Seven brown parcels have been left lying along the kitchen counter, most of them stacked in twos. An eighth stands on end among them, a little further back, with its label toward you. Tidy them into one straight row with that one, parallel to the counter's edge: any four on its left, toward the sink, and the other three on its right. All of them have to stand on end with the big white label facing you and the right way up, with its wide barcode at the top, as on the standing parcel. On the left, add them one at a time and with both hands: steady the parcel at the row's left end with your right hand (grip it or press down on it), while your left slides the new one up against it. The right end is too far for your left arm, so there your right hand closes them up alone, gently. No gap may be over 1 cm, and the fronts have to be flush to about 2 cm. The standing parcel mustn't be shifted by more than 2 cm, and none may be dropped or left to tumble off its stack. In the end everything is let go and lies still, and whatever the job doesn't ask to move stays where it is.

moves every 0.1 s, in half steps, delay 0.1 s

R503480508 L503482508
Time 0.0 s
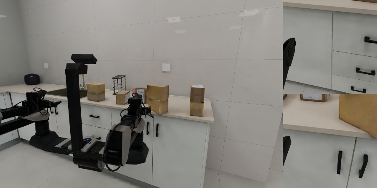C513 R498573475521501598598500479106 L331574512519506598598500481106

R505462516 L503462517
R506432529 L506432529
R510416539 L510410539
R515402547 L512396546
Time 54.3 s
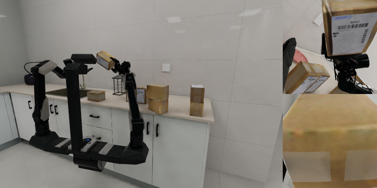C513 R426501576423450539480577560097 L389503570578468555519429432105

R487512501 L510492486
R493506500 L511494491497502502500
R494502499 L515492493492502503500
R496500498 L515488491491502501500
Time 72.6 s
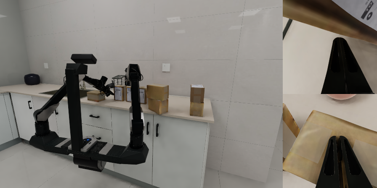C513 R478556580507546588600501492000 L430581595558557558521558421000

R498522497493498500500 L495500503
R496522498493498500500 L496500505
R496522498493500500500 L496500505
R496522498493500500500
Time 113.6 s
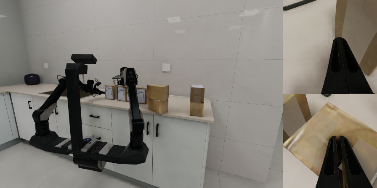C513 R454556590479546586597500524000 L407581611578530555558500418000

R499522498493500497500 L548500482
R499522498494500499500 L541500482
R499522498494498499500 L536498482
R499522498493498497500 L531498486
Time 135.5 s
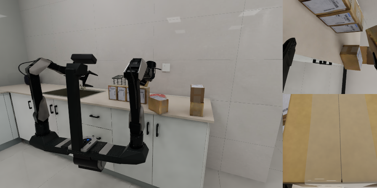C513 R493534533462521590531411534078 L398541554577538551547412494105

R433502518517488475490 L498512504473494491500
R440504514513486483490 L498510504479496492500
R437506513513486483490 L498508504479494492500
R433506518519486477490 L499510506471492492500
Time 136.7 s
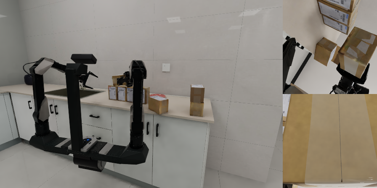C513 R460536541448511585481402501078 L398546556579548539527416548105

R427520526522484475490 L508506505468492489500
R428524528524484474490 L508506505468492489500
R430528531525486475490 L509506504473494491500
R431532533525486475490 L508506505477494493500
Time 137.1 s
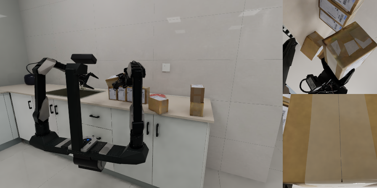C513 R447539546441507581464409481078 L400547557580550533518428567105

R455524523514492484490 L504504502486496497500
R457528522513492487490
R452528525522492482490
R457528522517494485490
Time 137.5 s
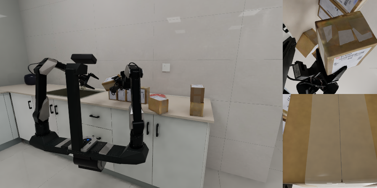C513 R438544550437504578454418467078 L400547557581550531515431571105

R462536519512494488490
R467526516516494488490
R467528516514494489490
R471526513511496491490
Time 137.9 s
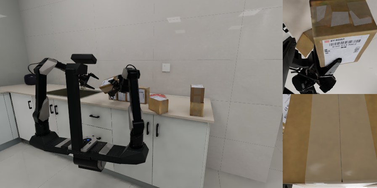C513 R432551553435503576448426459078 L400547557581550531515431571105

R479514508507498496490
R484510505507498496490
R487506506510498496490
R484508505508498497490
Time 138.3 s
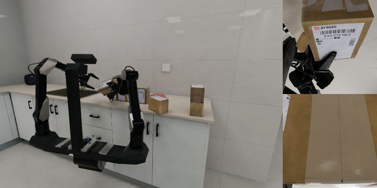C513 R429553555434502575446430454078 L400547557581550531515431571105

R483512503505498497490
R485510502505498497490
R486508504507498496490
R489506505505498497490
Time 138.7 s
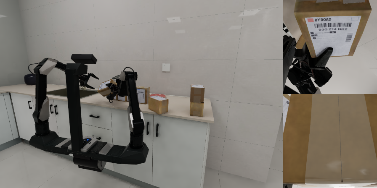C513 R427556555433502574444433451078 L400547557581550531515431571105

R492502503
R496498500
R496494500
R496494500
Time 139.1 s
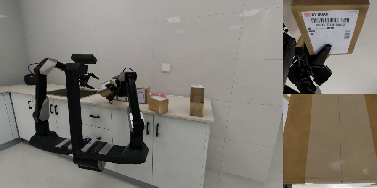C513 R426557556433502574444433451078 L400547557581550531515431571105

R497494499
R497496499
R497496499
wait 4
L512498497496506505500
L522496494492510510500
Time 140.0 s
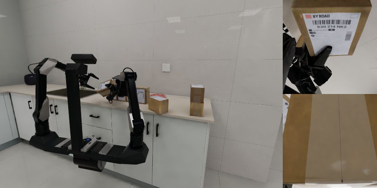C513 R426556556433501574444434450078 L400547557580552530517433572105

L534494493490512514500
L536492490490512514500
L537490491490512514500
L532492492490512511500
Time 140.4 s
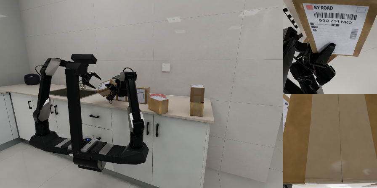C513 R426556556433501574444434450078 L406546555577562518528442577105

L531498497495510508500
L529504501496506505500
L534512505
L536518508
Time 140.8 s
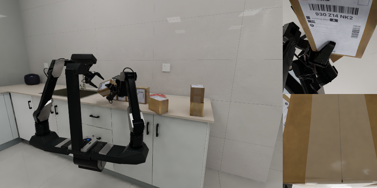C513 R426556556433501574444434450078 L411547555575565513533446578105

L526522500
L515522491
L505516485
L502510485
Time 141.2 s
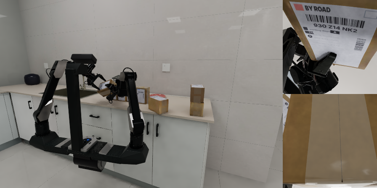C513 R426556556433501574444434450078 L414551555575565512534447578105

L502506487
L502508485
L506508487503500498500
L505508490507498496500
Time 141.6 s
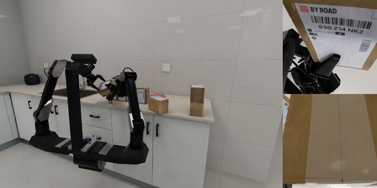C513 R426557555433501574444434450078 L414552555575564515532444577105

L505508490507496493500
L505508490506496494500
L508508490506496494500
L511510491507496493500
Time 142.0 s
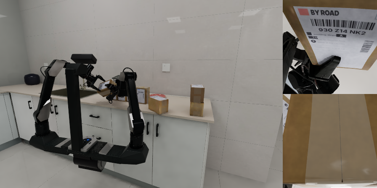C513 R426557555432501574444434450078 L415553555578558523524438575105

L514512492507496493500
L515512493506494491500
L512510493504496495500
L505510490
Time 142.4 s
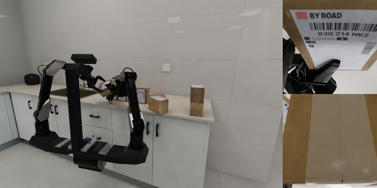C513 R426557555432502574444434450078 L417554555580553529518434573105

L502506492
L502504492
L502504492
L502504492
L503506493
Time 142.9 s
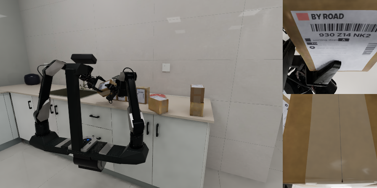C513 R426557555432502574444434450078 L417554555580553529518434573105

L503504493
L501504494
L501502494
L502502496
L502502496
L501502497
hold
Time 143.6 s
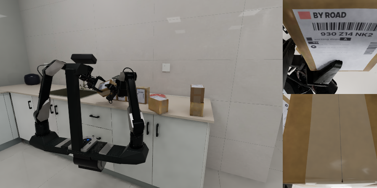C513 R426557555432502574444434450078 L417554555580553529518434573106

hold
L506504501502500499500
L512506504502500496500
L514508508502498496500
L514512508503496498500
L512512509
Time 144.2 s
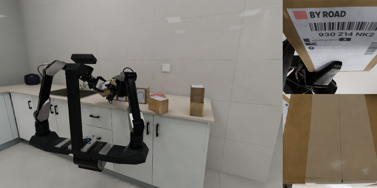C513 R426557556433502574444434451078 L420554555581550530516431571106

L511512510502496499500
L505512509500498500460
L500510507500498500460
L499508506498498501462
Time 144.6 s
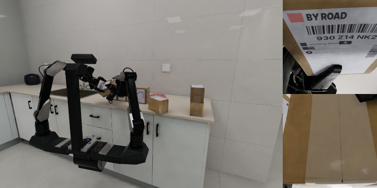C513 R426557556433502574444433451078 L421555556581549531515431570100

L499508506498498501463
L497508507498498501463
L499508506
L498508504
L498508504
L498506504
R499496498 L498506504
R499496498 L498504504
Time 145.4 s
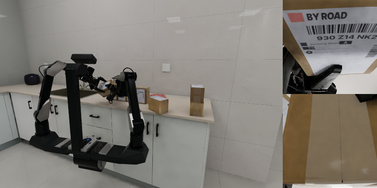C513 R426558556433503574443433451078 L421555556581549531515431571099

R499496498 L498504504
R499496498 L498504504
R499496498 L499504503
R499494498
R497494499
R497496499
R497494499
R497496499503500501529
R497496499503500501528
R499500498500500500520
R501508502 L497494499
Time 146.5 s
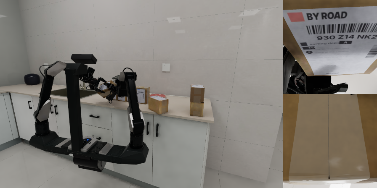C513 R426556556433500574444434450106 L421557556581550530515432572099

R503508501 L498490501
R503508501 L498488501
R503508501 L498488501
R521508480 L501488502
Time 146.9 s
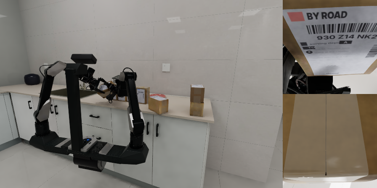C513 R426555556433500574444434450106 L421557556581551530516432572099

R539508460 L501490502
R552508447 L500490504
R554510443 L502490503
R545514455 L501492502
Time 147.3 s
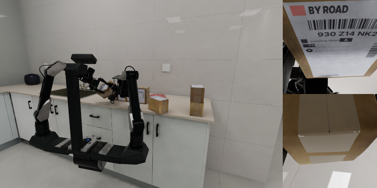C513 R433554547433498574445435448106 L421557555580551530516433572100

R539514464491502501460 L488496507508500505490
R539514471486504504460 L475500513515502512490
R543510474477506509460 L460502520520504518490
R545504477473510514460 L453498522525504522490
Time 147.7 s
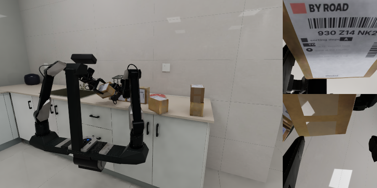C513 R440552540433499575448430452061 L416560558576556534523429566099

R550500474470512521460 L451498523526506524490
R552500470469514522460 L453498520524508523490
R555498468470514523471 L459496521524508523490
R554496466469514526488 L462494519526510524490
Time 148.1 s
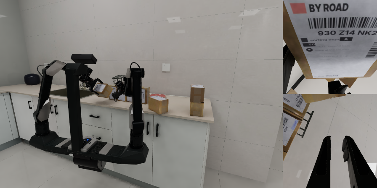C513 R448548534438501579459414469000 L407561562566563541541424551099

R555496468471516525500 L467490518528510523490
R554496466471516525500 L469488519527510521490
R556492465474518526500 L472484520527510521490
R557490467475518527500 L471484522529510520490
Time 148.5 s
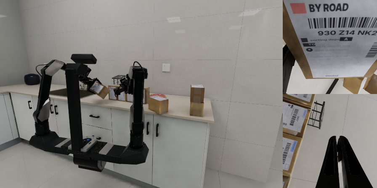C513 R458544528445503583476404487000 L400561567558566548558425533099

R558488469476520529500 L471480525530508519490
R558486469477520528500 L468478529531506520490
R558482469480520529500 L468478529531504520490
R558480469480520529500 L468478532530502519490
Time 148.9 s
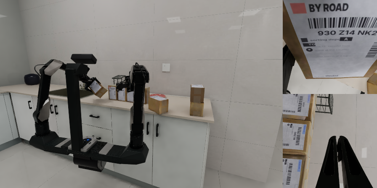C513 R468539521454504589497400502000 L394558572550563560571431514099

R558480469480522529500 L467478534530502519490
R557478470483522529500 L465480538530500519490
R552482470484522531500 L469482541531500520490
R550486471484520531500 L472484543531500520490
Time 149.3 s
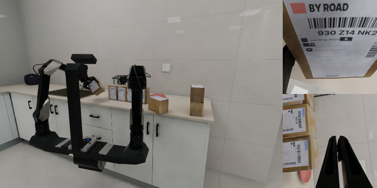C513 R478532515465504594520403511000 L386555580541556572581442499099

R546490472483520529500 L483492546530502522490
R544492473482522532500 L490502549528504523490
R538494474482520532500 L503512550525508525490
R536498475484520531500 L511520552523510526490
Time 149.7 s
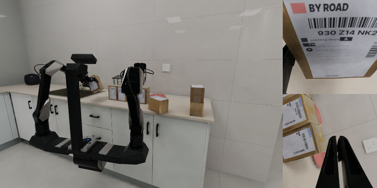C513 R485527509475505597543411516000 L384555590534547582590459486099

R533500477483520534500 L524526554523512526490
R530504479483520534500 L531528554525514525490
R529506482485520533500 L540534550522516524490
R524508483485518533500 L546540547519516523490
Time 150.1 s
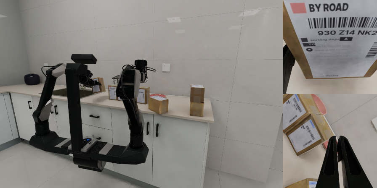C513 R490525504485507599565425515000 L388561600533540585594481473099

R518512491488512522500 L534526528513512513490
R516512492488512522500 L535522518512512512490
R520518490484516531500 L537518522516514514490
R515516493488512522500 L532514513510510508490
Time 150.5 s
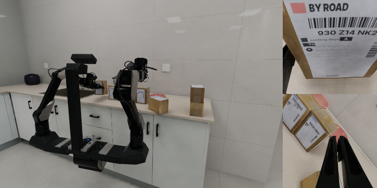C513 R493524501492510599579441513000 L394568607535536586593496464099

R512514493489512521500 L524524509504506507490
R515516491486516530500 L523518507507508507490
R510516494489510521500 L519510505507506503490
R508516497491508515500 L513516499
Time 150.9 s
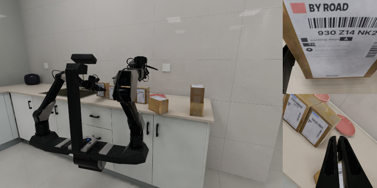C513 R494523499497512599587452509000 L396573608535536586592501462099

R510520496488508519500 L510514496
R508518497488508519500 L509518495
R510518496491508515500 L509518495
R506518499490506511500 L510512496
